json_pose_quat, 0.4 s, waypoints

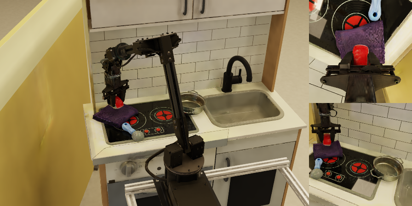R 350 115 59, 2 1 -100, -53 85 0, 28. Camera -769 246 784, 82 -18 -55, -22 -98 0
{"arm": {"position": [0.350, 0.115, 0.059], "rotation": [0.013, -0.275, 0.961, 0.001], "gripper": 0.028}}

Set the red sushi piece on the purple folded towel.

{"arm": {"position": [0.350, 0.117, 0.037], "rotation": [0.011, -0.271, 0.963, -0.002], "gripper": 0.041}}
